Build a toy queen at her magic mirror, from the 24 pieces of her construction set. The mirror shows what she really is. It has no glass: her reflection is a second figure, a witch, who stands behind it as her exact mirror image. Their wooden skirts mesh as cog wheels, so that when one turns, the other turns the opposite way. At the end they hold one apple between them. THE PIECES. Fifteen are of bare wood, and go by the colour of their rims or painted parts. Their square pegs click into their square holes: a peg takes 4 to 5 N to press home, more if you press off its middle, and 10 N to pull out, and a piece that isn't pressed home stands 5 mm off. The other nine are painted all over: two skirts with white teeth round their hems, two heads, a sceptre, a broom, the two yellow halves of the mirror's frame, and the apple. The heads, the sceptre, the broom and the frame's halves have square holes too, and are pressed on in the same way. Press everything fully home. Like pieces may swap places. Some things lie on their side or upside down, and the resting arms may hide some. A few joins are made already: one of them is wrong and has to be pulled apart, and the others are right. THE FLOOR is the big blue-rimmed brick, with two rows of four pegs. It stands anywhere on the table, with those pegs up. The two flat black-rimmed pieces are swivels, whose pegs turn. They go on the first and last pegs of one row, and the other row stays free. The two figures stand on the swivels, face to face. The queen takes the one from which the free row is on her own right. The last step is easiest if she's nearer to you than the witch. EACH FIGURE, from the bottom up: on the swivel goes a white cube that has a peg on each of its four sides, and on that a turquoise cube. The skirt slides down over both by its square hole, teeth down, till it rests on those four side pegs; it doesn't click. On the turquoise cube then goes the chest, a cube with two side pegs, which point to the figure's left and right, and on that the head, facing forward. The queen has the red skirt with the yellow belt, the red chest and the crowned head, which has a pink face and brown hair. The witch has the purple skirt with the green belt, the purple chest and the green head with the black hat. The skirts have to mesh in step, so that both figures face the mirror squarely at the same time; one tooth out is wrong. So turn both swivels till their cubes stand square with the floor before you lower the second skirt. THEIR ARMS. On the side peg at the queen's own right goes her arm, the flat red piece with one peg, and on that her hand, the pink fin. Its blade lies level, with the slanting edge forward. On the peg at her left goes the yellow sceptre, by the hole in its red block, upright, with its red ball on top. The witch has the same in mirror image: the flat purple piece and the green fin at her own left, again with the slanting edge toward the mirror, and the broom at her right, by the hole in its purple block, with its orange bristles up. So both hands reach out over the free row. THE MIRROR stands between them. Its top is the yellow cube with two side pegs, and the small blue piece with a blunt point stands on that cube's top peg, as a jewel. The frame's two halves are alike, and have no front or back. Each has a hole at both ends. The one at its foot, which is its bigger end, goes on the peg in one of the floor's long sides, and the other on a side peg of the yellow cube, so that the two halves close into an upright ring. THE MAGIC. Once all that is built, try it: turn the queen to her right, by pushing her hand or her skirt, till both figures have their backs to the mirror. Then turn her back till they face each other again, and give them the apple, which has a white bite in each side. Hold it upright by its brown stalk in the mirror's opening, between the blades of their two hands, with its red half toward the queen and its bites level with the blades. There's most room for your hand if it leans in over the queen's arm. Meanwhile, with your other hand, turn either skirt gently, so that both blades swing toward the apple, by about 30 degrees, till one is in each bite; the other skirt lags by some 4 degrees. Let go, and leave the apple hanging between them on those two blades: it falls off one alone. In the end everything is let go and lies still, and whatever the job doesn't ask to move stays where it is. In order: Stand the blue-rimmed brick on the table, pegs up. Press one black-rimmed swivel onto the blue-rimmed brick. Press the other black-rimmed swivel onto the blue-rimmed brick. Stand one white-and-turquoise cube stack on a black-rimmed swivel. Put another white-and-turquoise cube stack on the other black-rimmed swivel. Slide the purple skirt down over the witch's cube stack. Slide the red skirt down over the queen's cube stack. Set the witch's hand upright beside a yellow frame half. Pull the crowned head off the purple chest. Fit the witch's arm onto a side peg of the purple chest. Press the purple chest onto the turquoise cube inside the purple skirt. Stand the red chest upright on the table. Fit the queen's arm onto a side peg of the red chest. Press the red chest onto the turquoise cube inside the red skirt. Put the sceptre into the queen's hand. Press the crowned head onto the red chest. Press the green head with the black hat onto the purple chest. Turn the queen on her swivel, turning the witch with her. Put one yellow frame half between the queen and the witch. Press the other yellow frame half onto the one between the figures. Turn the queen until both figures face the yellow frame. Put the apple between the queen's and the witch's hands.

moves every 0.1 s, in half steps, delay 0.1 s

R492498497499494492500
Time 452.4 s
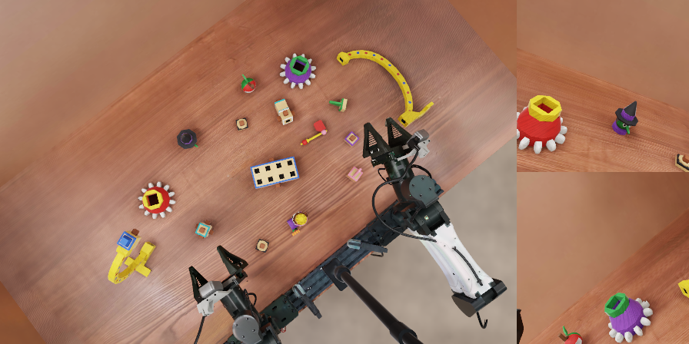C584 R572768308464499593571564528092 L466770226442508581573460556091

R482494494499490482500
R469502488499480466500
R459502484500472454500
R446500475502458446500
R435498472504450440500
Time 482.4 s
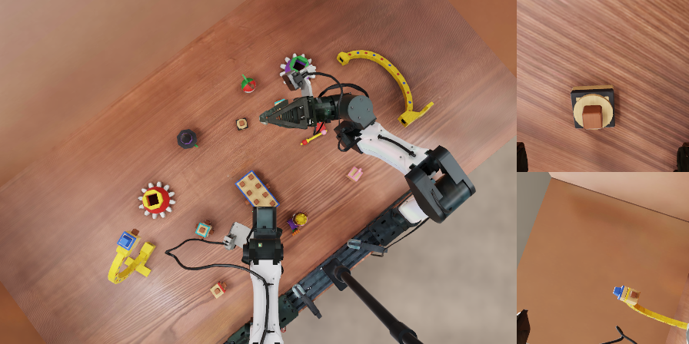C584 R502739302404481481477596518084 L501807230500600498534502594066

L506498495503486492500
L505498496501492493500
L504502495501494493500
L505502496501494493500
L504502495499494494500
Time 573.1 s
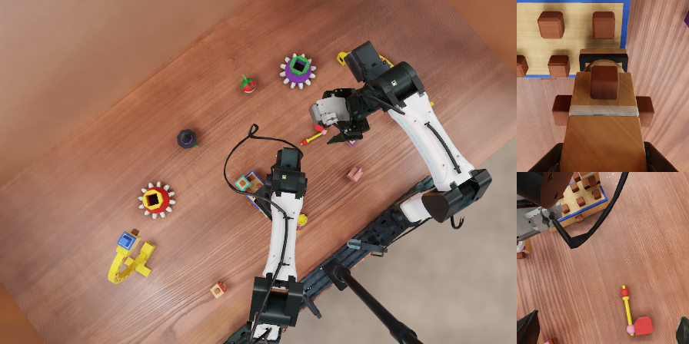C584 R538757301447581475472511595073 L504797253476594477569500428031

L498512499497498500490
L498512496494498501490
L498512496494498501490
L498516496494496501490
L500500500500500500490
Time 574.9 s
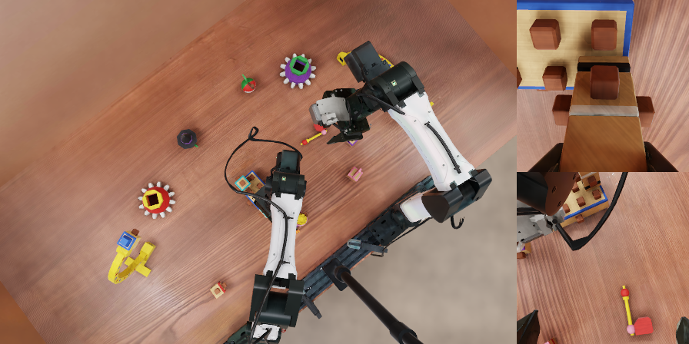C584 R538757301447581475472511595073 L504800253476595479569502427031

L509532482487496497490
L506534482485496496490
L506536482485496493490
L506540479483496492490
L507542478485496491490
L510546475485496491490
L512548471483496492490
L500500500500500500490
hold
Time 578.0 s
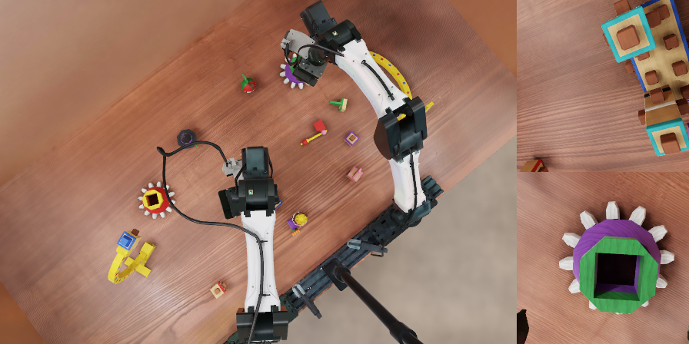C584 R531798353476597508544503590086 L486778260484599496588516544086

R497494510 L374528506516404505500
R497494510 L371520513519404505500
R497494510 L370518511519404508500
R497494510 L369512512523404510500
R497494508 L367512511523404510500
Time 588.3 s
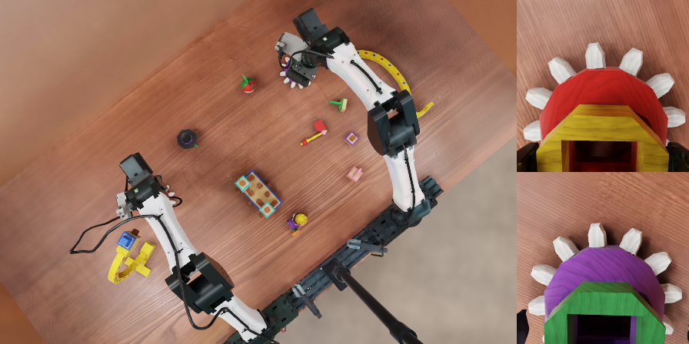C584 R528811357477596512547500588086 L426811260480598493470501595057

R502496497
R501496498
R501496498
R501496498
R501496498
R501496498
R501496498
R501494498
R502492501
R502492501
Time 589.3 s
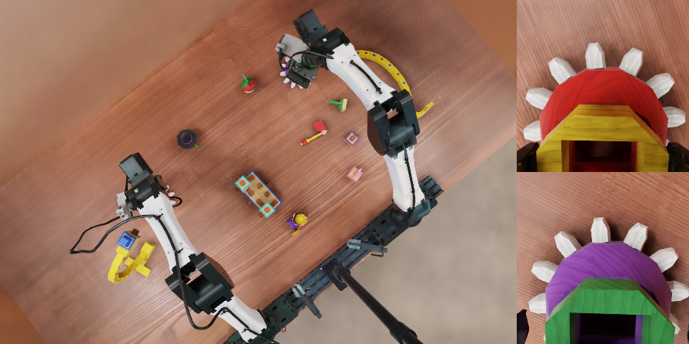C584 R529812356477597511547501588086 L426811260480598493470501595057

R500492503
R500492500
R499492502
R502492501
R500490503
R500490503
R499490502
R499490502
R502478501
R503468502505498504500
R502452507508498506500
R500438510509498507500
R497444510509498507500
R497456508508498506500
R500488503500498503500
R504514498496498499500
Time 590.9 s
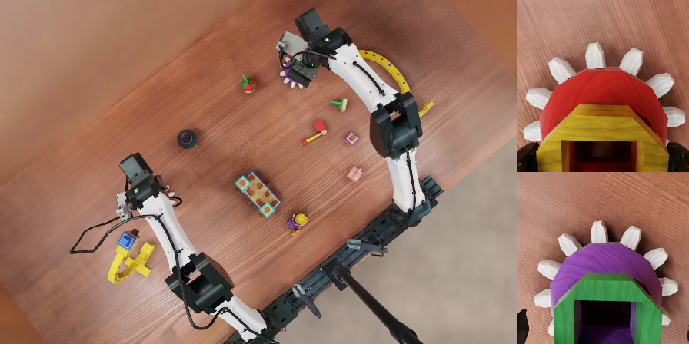C584 R529808356476596514547499588086 L426811260480598493470501595057

R502512497
R504512498
R504512498
R504512498
R504512498
R504512498
R502512497
R502512497
R502512497
R502512497
R502512497
R502510497
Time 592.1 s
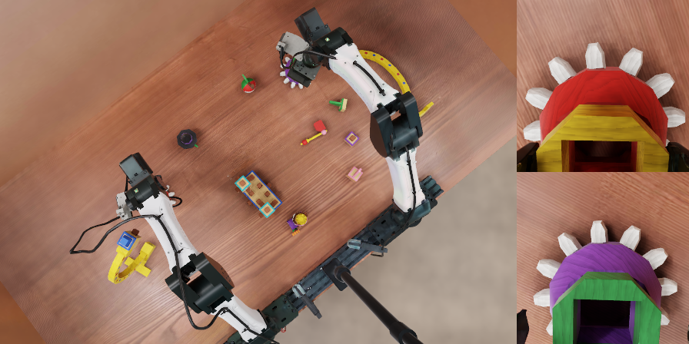C584 R529808356475596513546500589086 L426811260480598493470501595057

R501510498
R501504498
hold
hold
hold
R500500500500500500460
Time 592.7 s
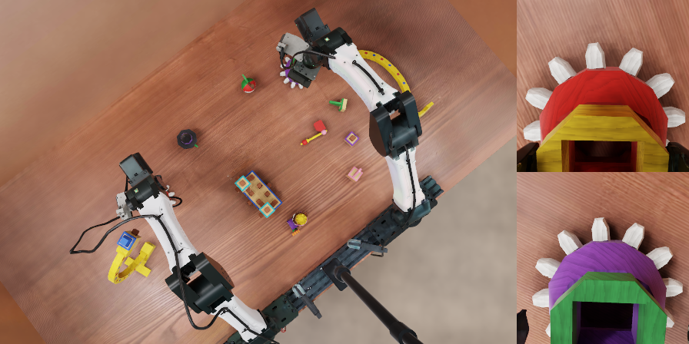C584 R529810356476596512546501589086 L426811260480598493470501595057

R500498500500500500460
R500500500500500500460
R499498502500500500460
R500500500500500500460
R499498502500500500460
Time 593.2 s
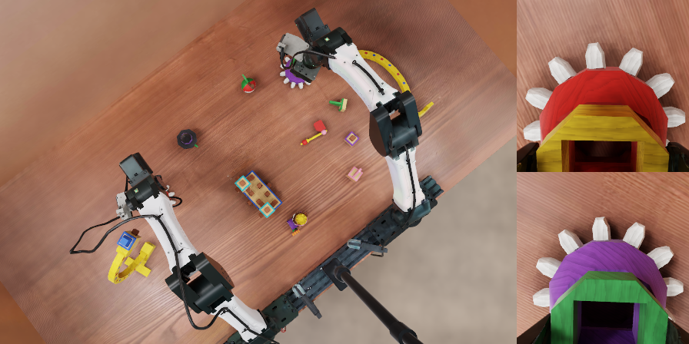C584 R529810356476596512546501589054 L426811260480598493470501595057

hold
hold
hold
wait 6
R493466509505500504490
R485432516511500506490
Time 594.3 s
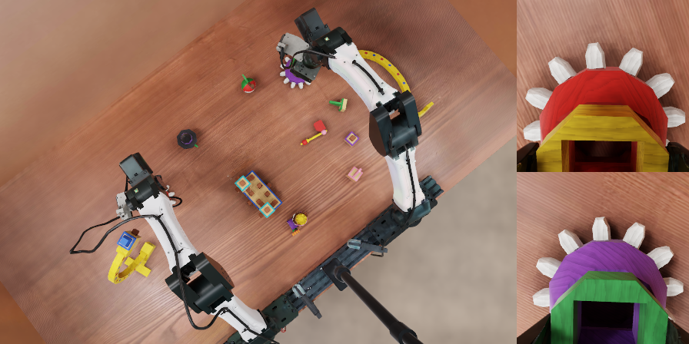C584 R529809356476596511546501589054 L426811260480598493470501595057

R476406502514502508490
R468392485515502509490
R468402440505508504490
R457398408503510500490
R444394383504516501490
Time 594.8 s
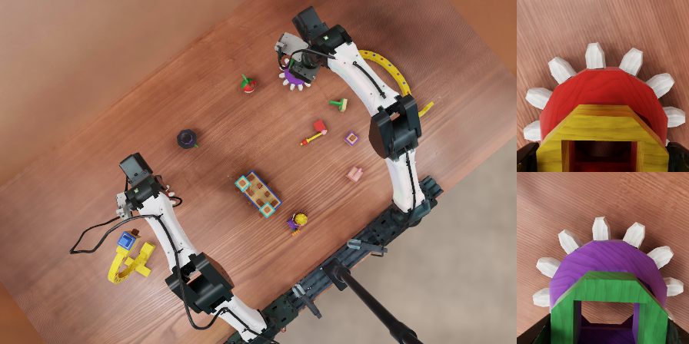C584 R525800349477597509547503588054 L426811260480598493470501595057

R444402370504520501490
R448408368504524501490
R451410371506528499490
R449398377508530503490
R442386382513532510490
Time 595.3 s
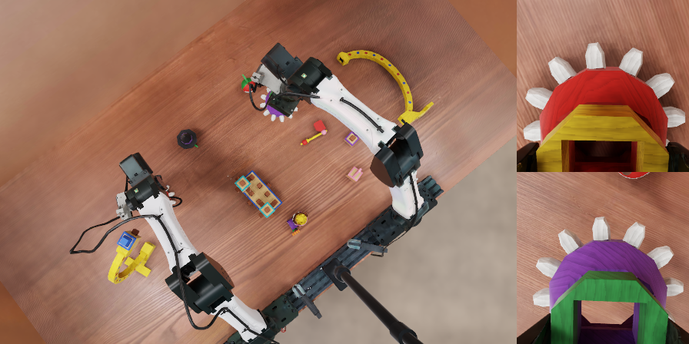C584 R512787321481598507552504585054 L426811260480598493470501595057

R442384386513532513490
R440380388513534515490
R442402386513534513490
R442426386511534509490
R444442386511534509490
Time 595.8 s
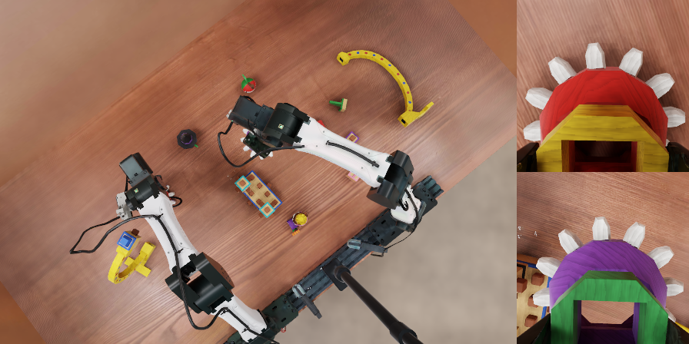C584 R499774294483598511562502579054 L426811260480598493470501595057

R444460390511534511490
R458504404509532505490
R474530416509528502490
R485530448509524502490
R493526469509520502490
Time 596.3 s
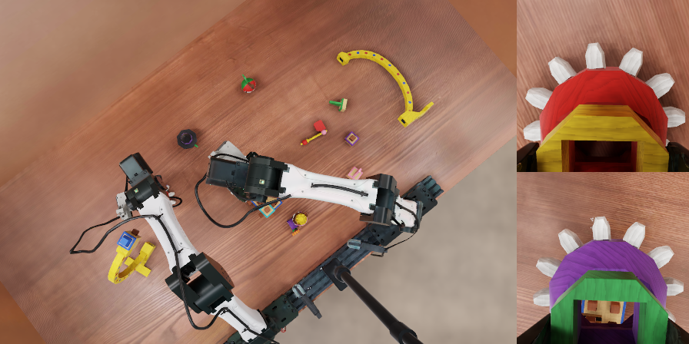C584 R489775271483597514570502571054 L426811260480598493470501595057

R499512492509516502490
R502504501509512502490
R502496504510508503490
R500492503509506505490
R500492503508504503490
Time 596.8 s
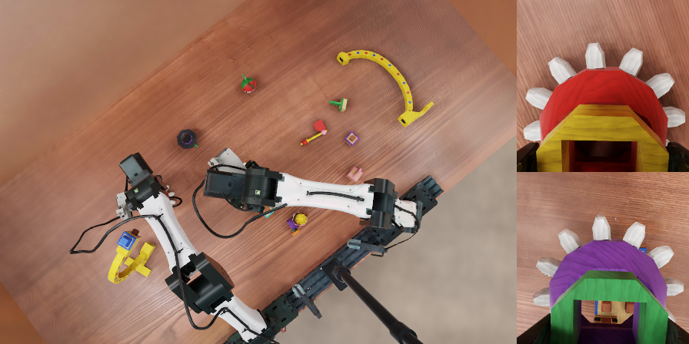C584 R489776270483597516574502567054 L426811260480598493470501595057

R502494501508502503490
R502494501508502503490
R502494501508502503490
R503494502509502502490
R503494502509502502490
R503494502509502502490
R503494502508502503490
R504494501508502503490
R504492501506502502490
R503488500506502502490
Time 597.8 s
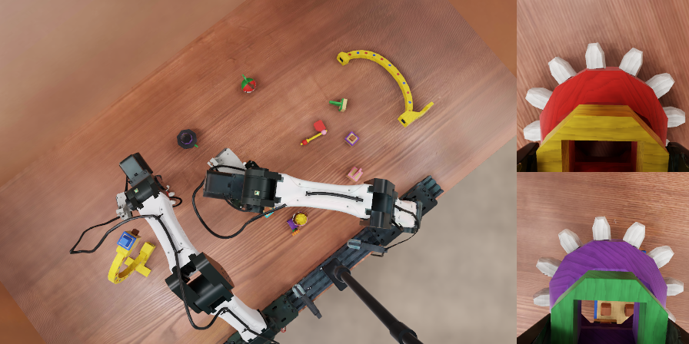C584 R489777270483597517574501567054 L426811260480598493470501595057

R503486500505502504490
R502486501505502504490
R502486501505502504490
R502486501505502504490
R502486501505502504490
R502486501505502504490
R503486500505502504490
R503486500
R503488500
R503488500
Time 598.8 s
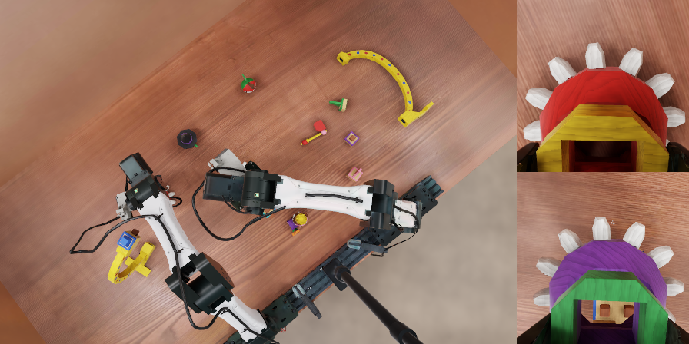C584 R489777270483597519575500566054 L426811260480598493470501595057

R503488500
R503488500
R503488500
R503488500
R503488500
R500488500
R500492500
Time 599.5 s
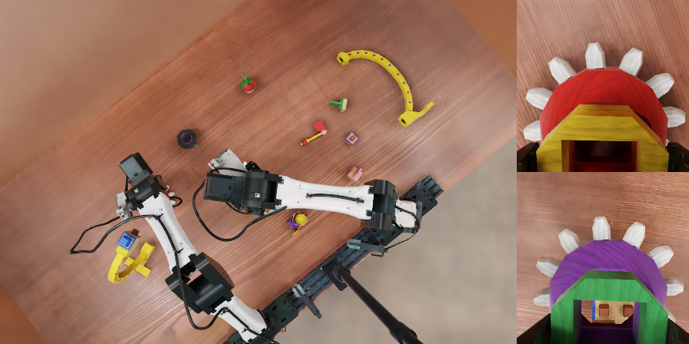C584 R489776270483597520575500566054 L426811260480598493470501595057

R500492500
R500492500
R500498500
R501504498499498504490
R501504498
R504506498
R501506498
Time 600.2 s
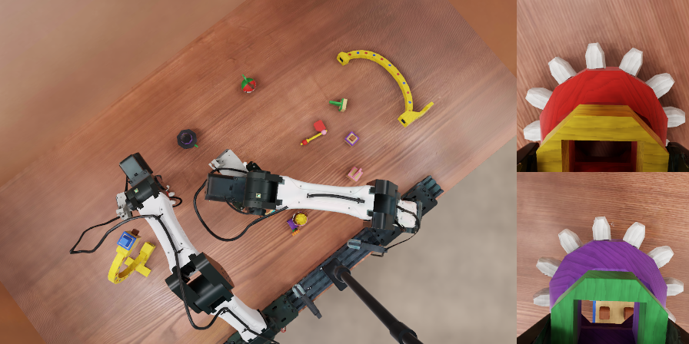C584 R489778270482596520575500566054 L426811260480598493470501595057

R501508498500496503490
R501508496
R502508497
R502508497
R501510498500496503490
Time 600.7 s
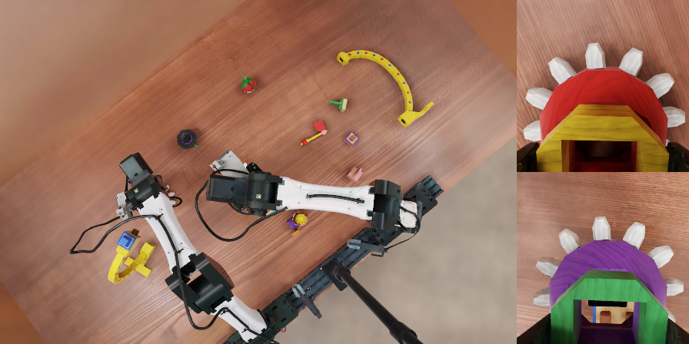C584 R489782270481596520575501566054 L426811260480598493470501595057

R501508498
R501508498
R503506500
R502508501
R500508503
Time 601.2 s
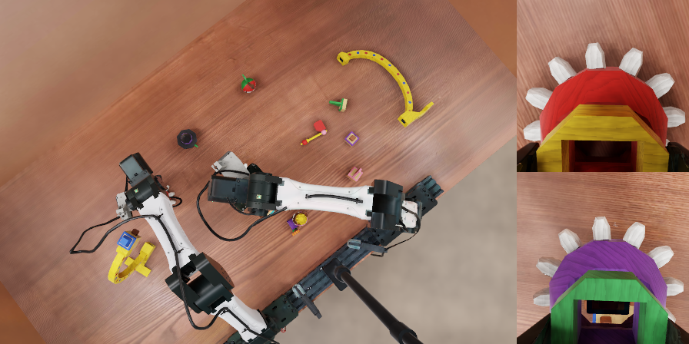C584 R489785270481596520575501566054 L426811260480598493470501595057

R499510504
R499506504500498500490
R500508500
R498510499
R500510497
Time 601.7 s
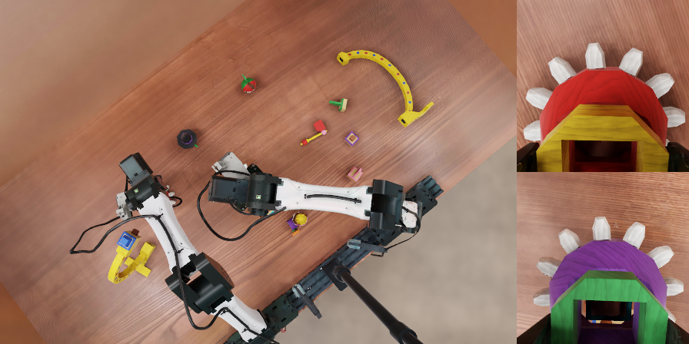C584 R489787270480596520575501566054 L426811260480598493470501595057

R502510501
R502510504
R502514504
R502516504
R502512504
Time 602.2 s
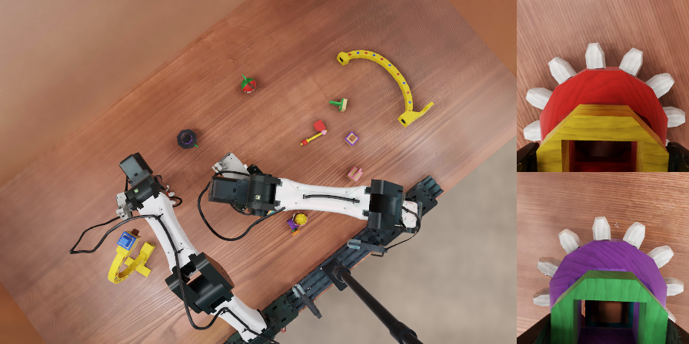C584 R489790270481596520575501566054 L426811260480598493470501595057

R500512503
R498514503
R499514504
R499516504
R499518504
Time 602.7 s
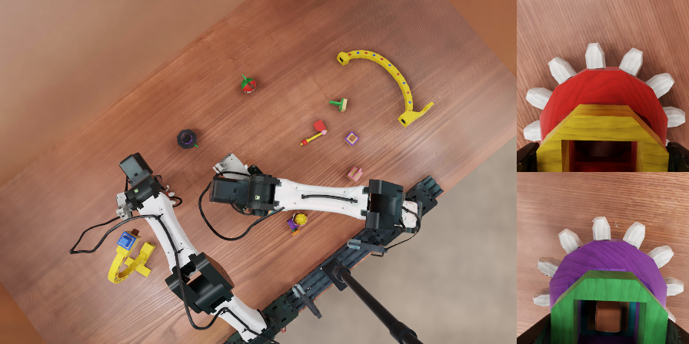C584 R489792270481596520575501566054 L426811260480598493470501595057

R499518504498498499490
R499520504
R500522503498498496490
R502526504
R502524504
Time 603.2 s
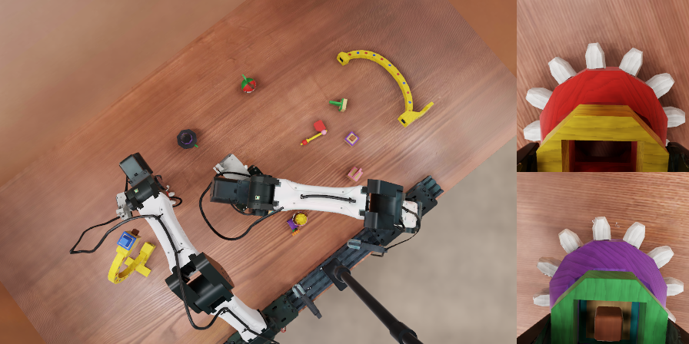C584 R489794270480596520575501566054 L426811260480598493470501595057

R502530504
R502532504498498493490
R502534504498498493490
R502530504498498493490
R502530504498498493490
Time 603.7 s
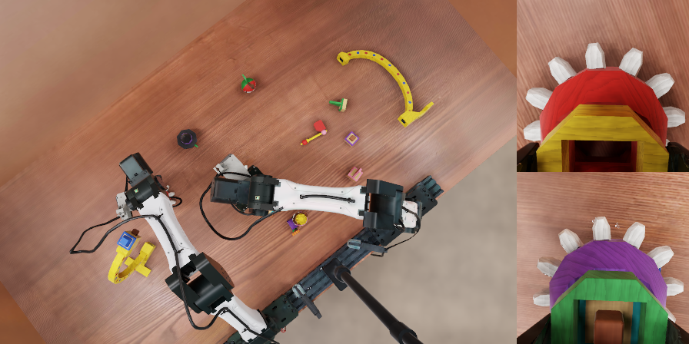C584 R489795270480596520575501566054 L426811260480598493470501595057

R502524504498498496490
R501520506
R501518506
R501516506
R501516506
R499516504
R499516504
R501516506
R501516506
R501518506
R499516504
R499516504
R501516506
R501516506
R501516506
R501516506
R499516504
R499516502
